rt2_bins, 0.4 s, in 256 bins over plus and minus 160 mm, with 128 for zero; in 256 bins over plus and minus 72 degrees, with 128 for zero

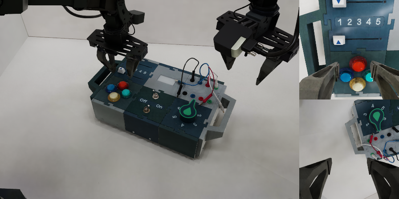R 301 -186 237, -1 0 -100, 68 73 -1, 63. L 421 95 132, 5 -2 -100, -41 -91 0, 45. Camera -129 -13 617, 67 4 -74, 4 -100 -2

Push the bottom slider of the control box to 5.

0 128 128 128 128 128 128 25 143 129 108 130 133 128 90
